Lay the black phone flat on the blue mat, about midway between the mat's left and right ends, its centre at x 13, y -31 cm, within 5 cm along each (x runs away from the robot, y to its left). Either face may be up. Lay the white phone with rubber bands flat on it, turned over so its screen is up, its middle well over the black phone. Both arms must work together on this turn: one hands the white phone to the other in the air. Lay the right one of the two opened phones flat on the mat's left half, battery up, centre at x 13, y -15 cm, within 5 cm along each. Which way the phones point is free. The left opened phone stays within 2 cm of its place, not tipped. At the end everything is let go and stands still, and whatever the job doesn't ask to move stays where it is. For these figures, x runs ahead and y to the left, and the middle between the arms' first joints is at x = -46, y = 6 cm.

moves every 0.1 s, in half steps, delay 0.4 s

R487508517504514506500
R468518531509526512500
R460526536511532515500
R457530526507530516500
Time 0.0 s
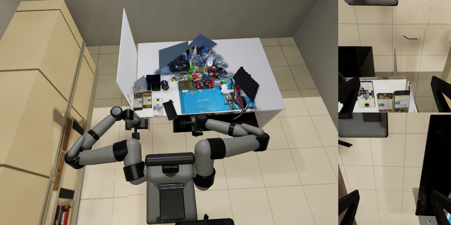C563 R540794366500600497496503600089e596707318 L447782363497600500400497493089e390717302

R460528532509530516500e489556525
R460528532509532516500e487556523
R460524536509532514500
R458524536509530516500
R459532528507530516500
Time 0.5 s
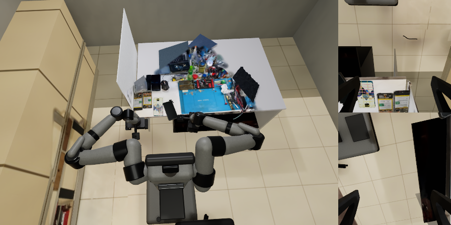C563 R533797375490599508519494598089e596717322 L447782363497600500400497493089e390717302

R461534526507532516500
R457530528507532516500e470580503
R455530528507530516500e466574500
R456524534509530516500
R452522536511532519500
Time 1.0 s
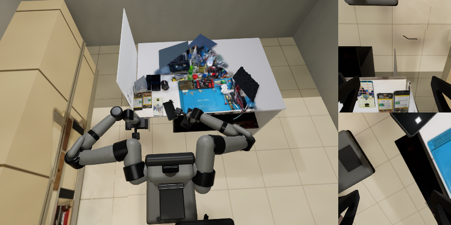C563 R525801387481595523547488587089e592734325 L447782363497600500400497493089e390717302

R455528530509532518500
R453526530509530518500
R454522534509530518500e406610461
R454524532509532518500
R453526524507530518500
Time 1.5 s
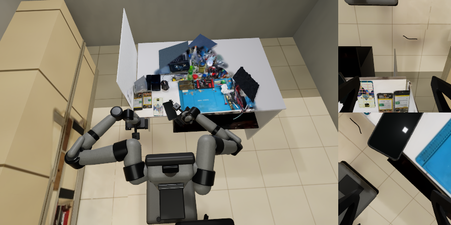C563 R517806396479590538571488569089e582755324 L447782363497600500400497493089e390717302

R461520522507524514500
R471512525507520512500
R483506513504512508500
R488506509502512506500e453522484
R487504513504512504500e449522482
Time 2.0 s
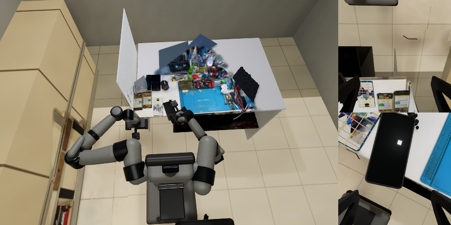C563 R508812405478583552588494548089e562776317 L447782363497600500400497493089e390717302

R478506509504510508500
R482508505502508506500
R490506506502508504500
R492504506502506504500e461512486
R492502508502506504500e457514484
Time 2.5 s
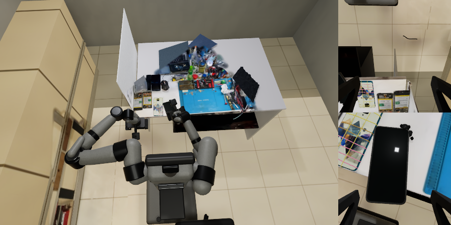C563 R505813410480579558593496537089e551782314 L447782363497600500400497493089e390717302

R486504503500508506500
R488500501502506504500
R496500500
R500504498e486504493
Re486504495
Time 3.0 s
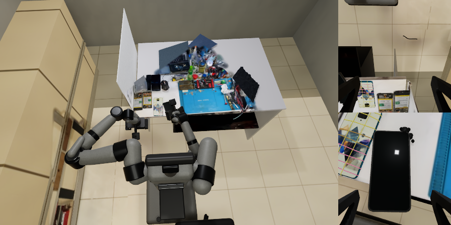C563 R503815412481577561595499532089e544784312 L447782363497600500400497493089e390717302

R494500498
R496498498
hold
hold
hold
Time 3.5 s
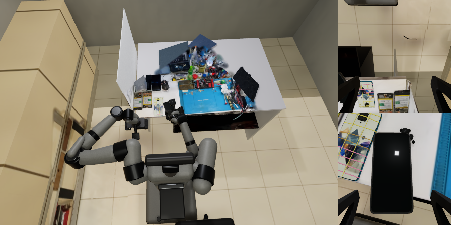C563 R502815412482577562596499530089e541785311 L447782363497600500400497493089e390717302

hold
hold
hold
hold
R493518512
R489536523
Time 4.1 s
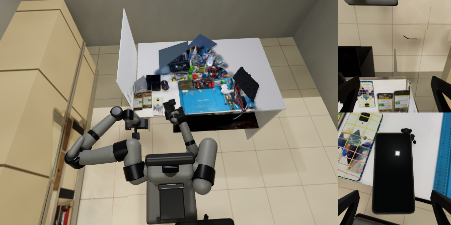C563 R502815412482577562596499529089e540785311 L447782363497600500400497493089e390717302

R489550529498498500500
R490544534e473494517
R494536536e467496514
R489534527
R491532518
R499524518
R499510514
